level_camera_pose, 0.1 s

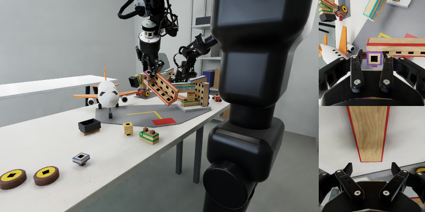R 105 241 1151, -24 87 44, -88 0 -47, 86. L -43 81 730, -7 80 60, 65 49 -58, 42. Camera 296, 0 29 96, 100 0 0
R526560538476587544412500453086 L489520432493580560565549442042

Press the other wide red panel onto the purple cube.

R526564538477587544412500453088 L489520432493580560565549442000
